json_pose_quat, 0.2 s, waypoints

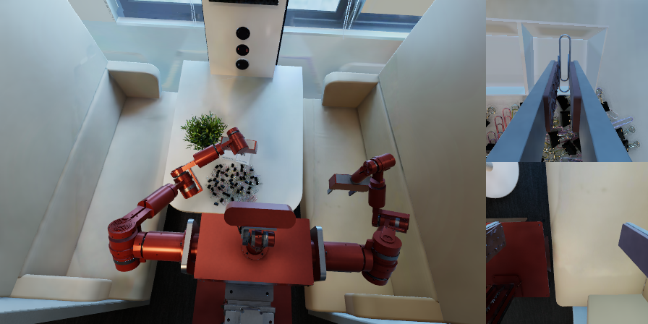R 331 -419 90, 4 0 -100, -2 -100 0, 94. L 524 48 69, 23 -14 -96, -15 -98 11, 9. Camera -105 40 1201, 46 0 -89, 5 -100 2
{"right": {"position": [0.331, -0.419, 0.090], "rotation": [0.002, 1.000, -0.011, 0.022], "gripper": 0.094}, "left": {"position": [0.524, 0.048, 0.069], "rotation": [0.064, 0.988, -0.068, 0.121], "gripper": 0.009}}

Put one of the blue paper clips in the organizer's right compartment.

{"left": {"position": [0.528, 0.046, 0.031], "rotation": [0.064, 0.989, -0.066, 0.118], "gripper": 0.000}}
